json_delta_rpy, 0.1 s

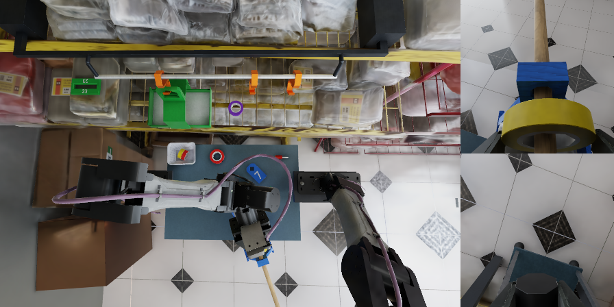R -438 -163 100, -24 -9 -97, -33 94 0, 22. L -173 -68 100, -84 -27 -46, -32 95 2, 51. Camera 0 -4 775, 13 2 -99, 1 -100 -2

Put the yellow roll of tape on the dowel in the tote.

{"right": {"position": {"x": 1.6, "y": 0.6, "z": 0.2}, "grip": 0.22}, "left": {"grip": 0.11}}
